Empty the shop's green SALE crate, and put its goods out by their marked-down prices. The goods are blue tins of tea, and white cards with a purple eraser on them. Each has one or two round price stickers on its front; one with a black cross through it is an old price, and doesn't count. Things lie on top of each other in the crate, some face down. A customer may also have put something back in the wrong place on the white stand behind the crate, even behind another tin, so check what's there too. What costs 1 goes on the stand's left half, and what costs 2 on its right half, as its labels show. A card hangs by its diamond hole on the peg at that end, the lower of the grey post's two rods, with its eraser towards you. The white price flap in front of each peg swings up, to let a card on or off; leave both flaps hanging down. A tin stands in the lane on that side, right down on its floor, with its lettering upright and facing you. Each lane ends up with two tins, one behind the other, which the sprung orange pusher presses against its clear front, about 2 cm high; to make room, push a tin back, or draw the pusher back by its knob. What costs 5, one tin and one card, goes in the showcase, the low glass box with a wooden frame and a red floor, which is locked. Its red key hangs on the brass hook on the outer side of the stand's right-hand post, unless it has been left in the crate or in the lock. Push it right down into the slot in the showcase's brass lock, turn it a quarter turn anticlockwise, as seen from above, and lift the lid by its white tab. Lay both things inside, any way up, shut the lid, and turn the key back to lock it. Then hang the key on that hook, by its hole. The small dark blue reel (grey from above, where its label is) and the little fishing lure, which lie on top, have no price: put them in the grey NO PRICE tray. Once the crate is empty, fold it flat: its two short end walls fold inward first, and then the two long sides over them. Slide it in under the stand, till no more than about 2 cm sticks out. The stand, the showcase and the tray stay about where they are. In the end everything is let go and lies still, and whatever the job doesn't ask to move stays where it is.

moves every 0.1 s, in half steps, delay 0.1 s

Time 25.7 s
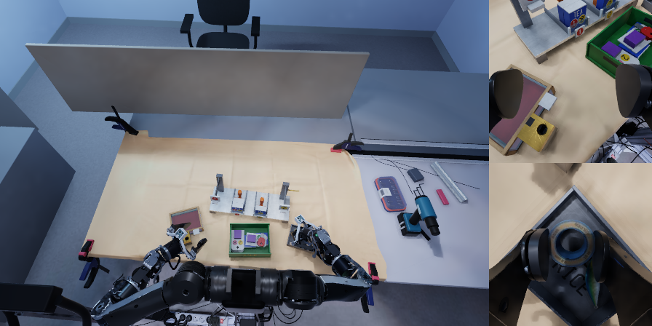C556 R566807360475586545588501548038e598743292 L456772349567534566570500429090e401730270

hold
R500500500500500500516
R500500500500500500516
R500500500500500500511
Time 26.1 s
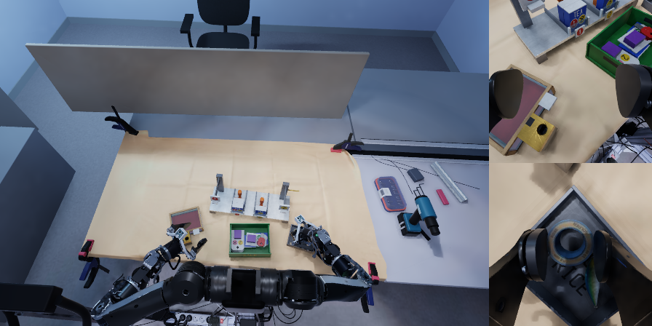C556 R566807360475586545588501548046e598743292 L456772349567534566570500429090e401730270

hold
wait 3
R501486496
R505472491
R507448485500498497500
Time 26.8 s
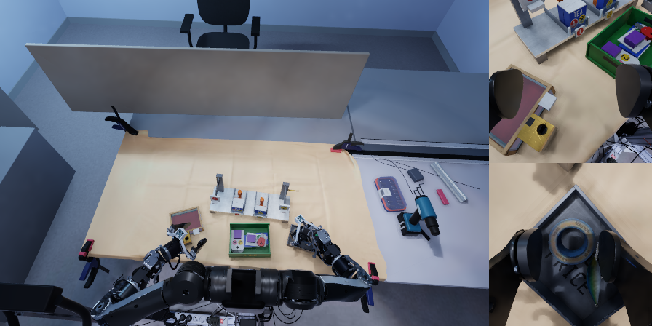C556 R566806359474586544588501548052e599742292 L456772349567534566570500429090e401730270

R512432479499498494500
R482440471496484489500
R458458466489470481500
R413462464485452478500
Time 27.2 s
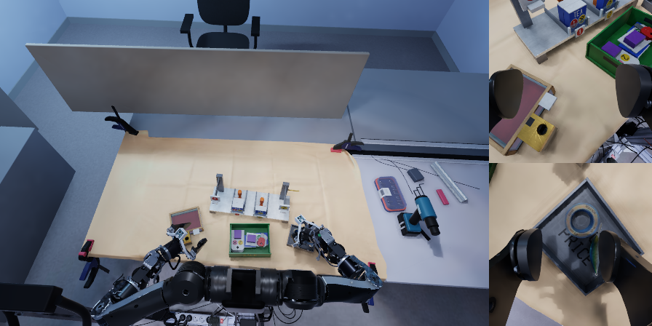C556 R564796353477590538584499555052e601737292 L456772349567534566570500429090e401730270

R385456465483438473500
R365466487483430473500
R360478511483428473500
R371490530486436476500
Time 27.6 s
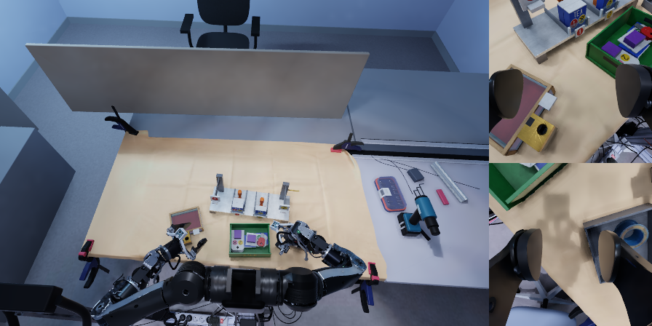C556 R545791345487598512553497585052e593743307 L456772349567534566570500429090e401730270

R383498537488444480500e398460654
R426496538494462482500
R455492533499476489500
R475496516500488497500
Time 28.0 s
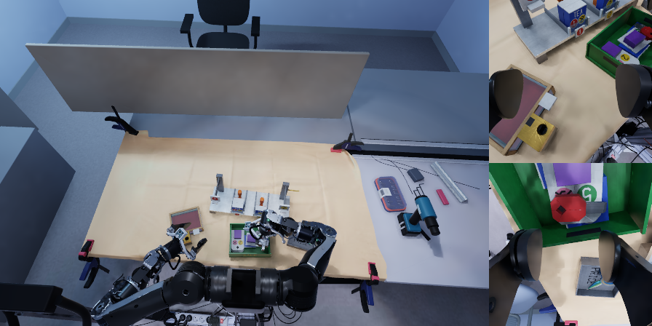C556 R526792350498600499522501598052e576742331 L456772349567534566570500429090e401730270

R495498506
hold
R502498504
R502498504
R502498504
hold
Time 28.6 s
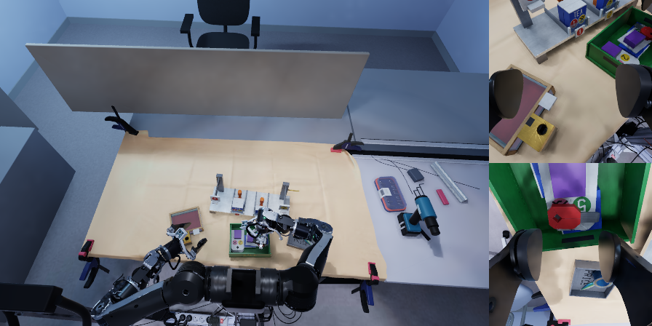C556 R524792351499600499519501598052e574741334 L456772349567534566570500429090e401730270

hold
hold
hold
R501510498498500499530
R504520495498502499530
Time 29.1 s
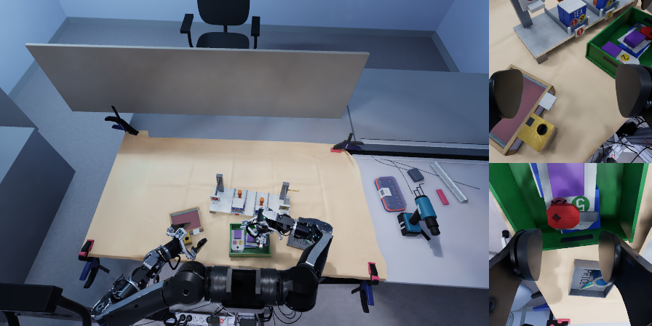C556 R525792351499600499519501598058e574740334 L456772349567534566570500429090e401730270

R503536492498502499517
R502552491
R502552491
R498544493
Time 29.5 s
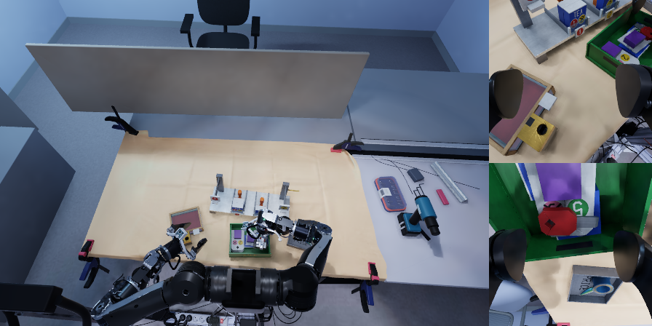C556 R526798352500600500520500598081e573743333 L456772349567534566570500429090e401730270

R497530498
R497518498500500500500e494524485
R498510496e496520486
R496508492
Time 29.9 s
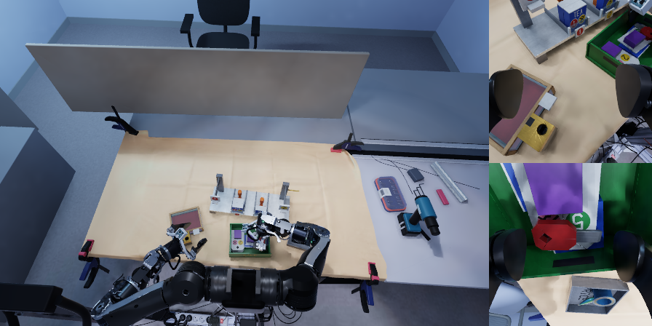C556 R526803352500600500519500598081e572745331 L456772349567534566570500429090e401730270

R499504494
hold
R500502497
R500502497
hold
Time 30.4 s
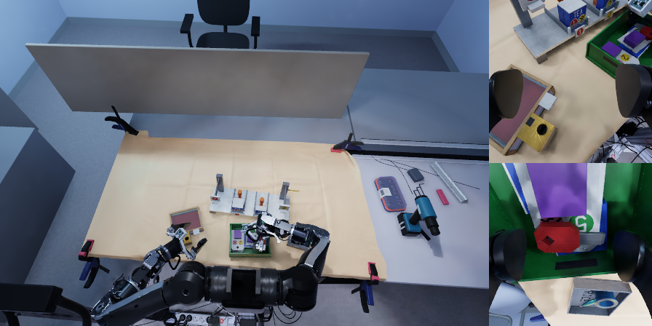C556 R525804351500600500519500598081e572746330 L456772349567534566570500429090e401730270

hold
hold
hold
R500500500500500500471 L500500500500500500460
R500500500500500500471 L500500500500500500460
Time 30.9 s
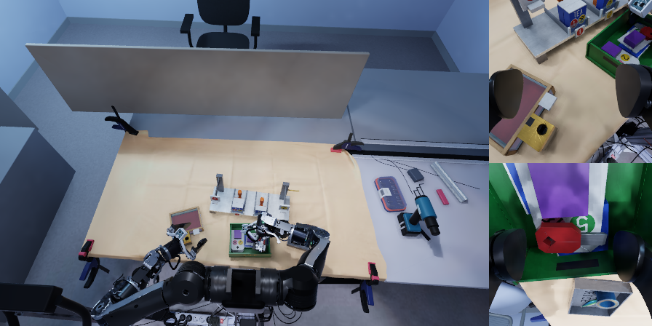C556 R525804351500600499520501598075e572747330 L456772349567534566570500429082e401730270

R500500500500500500482 L500500500500500500471
R500500500500500500491 L500500500500500500490
R500500500500500500491
R500500500500500500491
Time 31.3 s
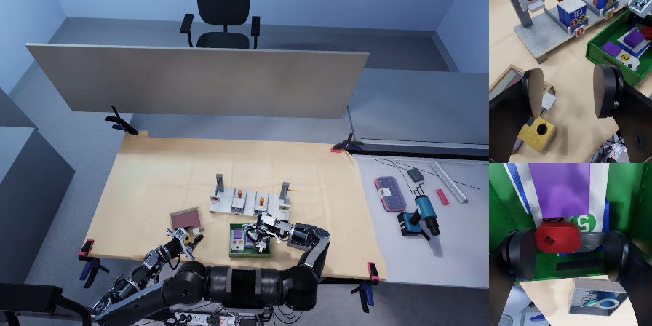C556 R525804351500600499520501598061e572747330 L456772349567534566570500429047e401730270

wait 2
R500486500 L506500499506506499500
R500472500 L514500498511512499500
R493444502499504507490 L530502498524524496500
R489422507501508511490 L541500500535534495500
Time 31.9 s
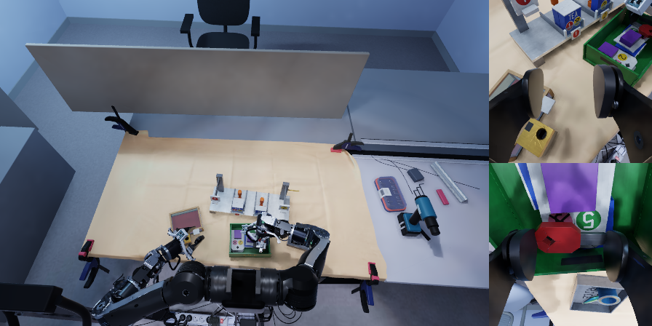C556 R525801350500600497520503598061e572746330 L458772349572530562564504424047e402732272

R477432510499518527490 L552502503545542492500
R463450508495526542490 L560498505552548490500
R453462504488538554490e537490479 L565498508554550490500
R446466498483542563490e539502467 L567494512556550488500
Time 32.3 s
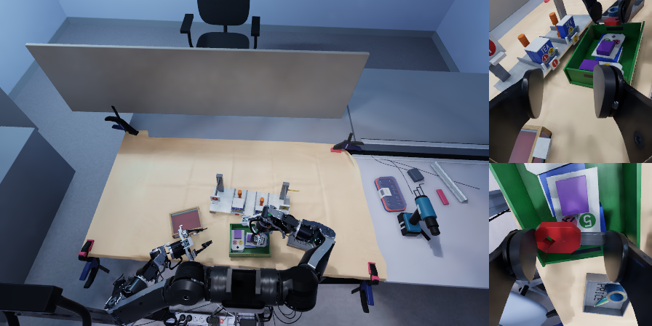C556 R518789350477597495532512594061e576743330 L469774346591511540536528411047e406743277

R448468497483544563490 L560494515550546489500
R447470496482544565490 L553494514543540491500
R445472492480544566490 L538492513532526492500
R446472490480544566490 L527492511522516495500
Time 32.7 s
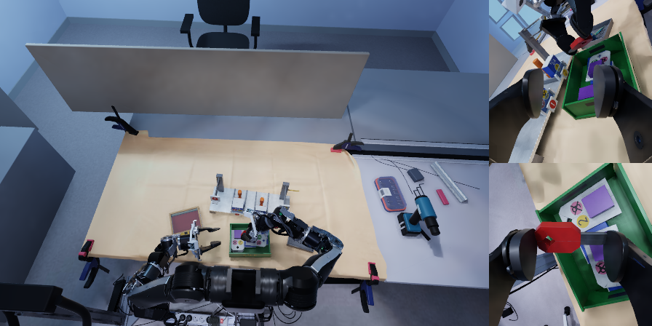C556 R505782350434575499545541579061e581748321 L479774346599498511511554416047e412754289

R450476489483540560490e481572415 L515494507510508497500
R453480488483534553490e463574414 L506498505
R460486489486524540490
R472490488490514528490
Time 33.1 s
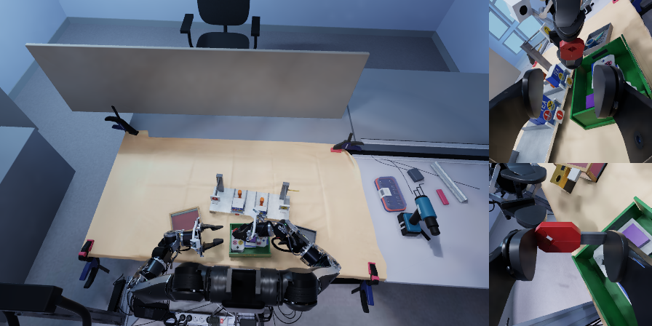C556 R495778349412545514543566561061e579759307 L482774347600496506507559420047e414756293

R487492494496506515490
R494494498e489512488
R499494502e491508493
R497496500
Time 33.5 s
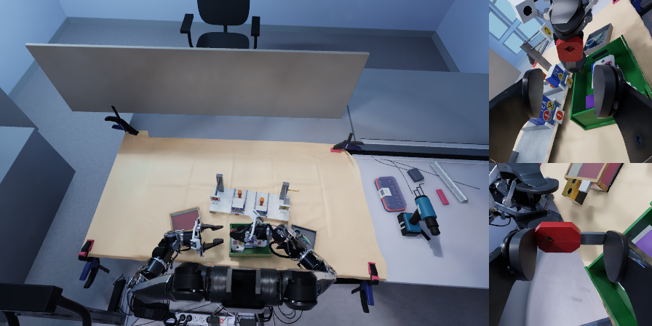C556 R493776349409537517540572557061e576762303 L482774347600496506507559420047e414756293

hold
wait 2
L510498500
L517498501503502500500
L533496501
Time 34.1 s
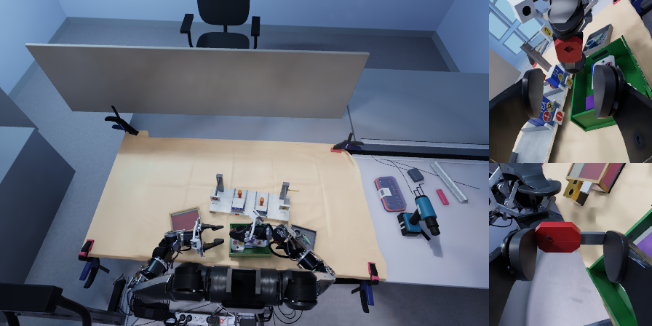C556 R492776349408536517539572557061e575763302 L483774347600495505507559420047e415757294

L544494502
L547494502
L546494501501502498500
L533496501
